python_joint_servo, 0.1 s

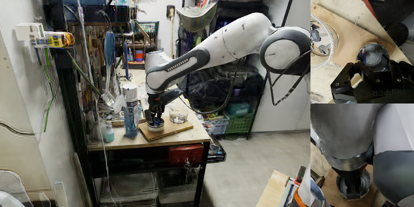R joints 4 22 2 -100 0 122 -3, 645 64 60, -2 0 -100, -16 99 0, 55. Camera 85 634 561, 63 -64 -44, -71 -71 1
arm.servo_j([0.067, 0.379, 0.036, -1.750, -0.007, 2.132, -0.060])
arm.gripper.move(0.055)

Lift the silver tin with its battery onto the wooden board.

arm.servo_j([0.064, 0.406, 0.040, -1.749, -0.004, 2.174, -0.079])
arm.gripper.move(0.063)
